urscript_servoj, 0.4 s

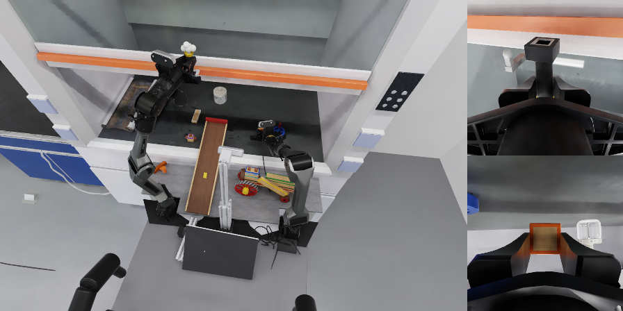R joints 24 106 -56 -9 -17 12, 460 -95 60, 81 38 -45, -40 92 6, 30. L joints -45 79 -138 32 62 -14, 258 172 595, 95 -30 9, 30 95 1, 22. Camera -461 -101 1108, 57 10 -82, 17 -98 1
servoj([0.4118, 1.8416, -0.9807, -0.1611, -0.2896, 0.2132]) # right
rq_move(164) # right
servoj([-0.7906, 1.3823, -2.4052, 0.5642, 1.0856, -0.2429]) # left
rq_move(190) # left

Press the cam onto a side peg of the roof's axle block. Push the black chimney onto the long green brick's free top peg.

servoj([0.3483, 1.6914, -1.0303, -0.1531, -0.1625, 0.3519]) # right
rq_move(209) # right
servoj([-0.9620, 1.2885, -2.2354, 0.7143, 1.0361, -0.3935]) # left
rq_move(237) # left
